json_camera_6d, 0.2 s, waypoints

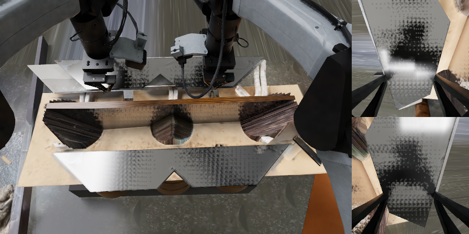R 91 -118 616, -2 40 92, -3 -92 39, 92. L -166 -112 610, -2 40 92, 3 92 -39, 92. Camera 547, 1 -49 -87
{"right": {"position": [0.091, -0.118, 0.616], "rotation": [-0.999, 0.023, -0.026, -0.031, -0.918, 0.395], "gripper": 0.092}, "left": {"position": [-0.166, -0.112, 0.610], "rotation": [0.999, -0.021, 0.036, 0.034, 0.918, -0.395], "gripper": 0.092}}

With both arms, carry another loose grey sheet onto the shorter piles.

{"right": {"position": [0.091, -0.120, 0.624], "rotation": [-1.000, 0.011, -0.029, -0.022, -0.917, 0.399], "gripper": 0.070}, "left": {"position": [-0.163, -0.117, 0.618], "rotation": [1.000, -0.012, 0.013, 0.016, 0.916, -0.401], "gripper": 0.070}}
